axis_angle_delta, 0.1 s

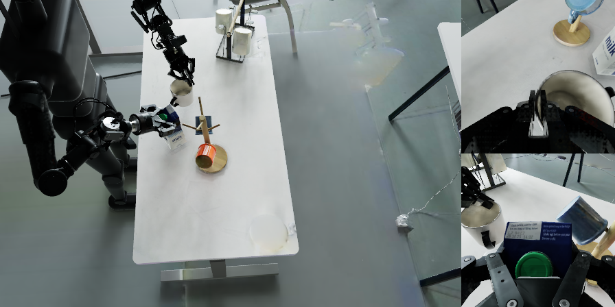R 367 -119 193, 69 50 -52, 59 -81 -1, 71. L 427 87 126, 44 -56 -70, -79 -62 1, 10. Camera 562 -919 1443, 1 46 -89, 100 -3 0

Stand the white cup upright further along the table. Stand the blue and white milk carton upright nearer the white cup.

right position: 2.8 5.4 0.3; rotation: 0.00 -0.08 1.00 7.1; gripper: 3.1
left position: -2.8 5.8 -0.6; rotation: 0.10 0.00 -0.99 5.7; gripper: 0.0
